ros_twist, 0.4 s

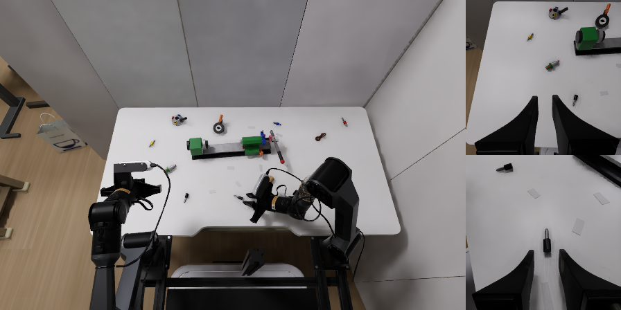R 184 -27 35, 32 71 -63, 90 -44 -3, 28. L 168 317 258, 64 3 -77, 5 -100 0, 16. Camera -126 32 1012, 46 0 -89, 0 -100 0

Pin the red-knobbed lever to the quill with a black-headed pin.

right_twist: {linear: {x: 0.015, y: 0.029, z: -0.032}, angular: {x: 0.00, y: 0.00, z: 0.00}}
right_gripper: {position: 0.027}
left_twist: {linear: {x: 0.000, y: 0.000, z: 0.000}, angular: {x: 0.00, y: 0.00, z: 0.00}}
left_gripper: {position: 0.017}
